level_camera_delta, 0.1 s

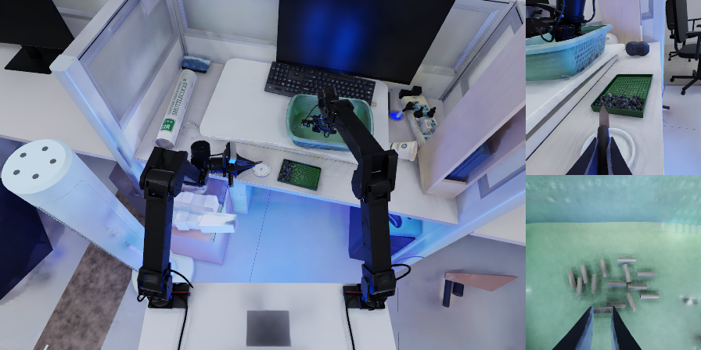R 240 844 704, 8 88 47, 99 -1 -16, 16. L -24 876 565, 99 8 11, 10 9 -99, 11. Camera 873, 2 86 51, 100 -2 0

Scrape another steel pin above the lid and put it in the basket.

R502500500500501499484 L498504505498496501489
